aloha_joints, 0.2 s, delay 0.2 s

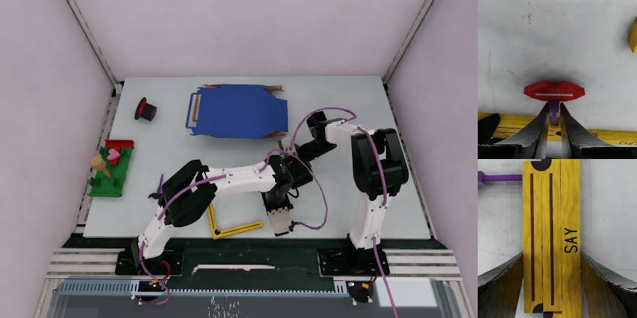R joints 12 114 69 -46 -52 -90, 310 -129 21, -17 76 -62, 98 21 -1, 55. L joints -66 124 95 -58 1 100, 204 -71 27, 0 -5 -100, -24 97 -5, 10. Camera -163 11 941, 49 3 -87, 0 -100 -3
[-1.155, 2.163, 1.661, -1.021, 0.016, 1.750, 0.12, 0.205, 1.988, 1.208, -0.808, -0.903, -1.578, 0.66]

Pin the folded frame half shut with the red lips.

[-1.094, 2.184, 1.692, -1.034, 0.001, 1.838, 0.00, 0.205, 1.988, 1.208, -0.808, -0.903, -1.578, 0.17]
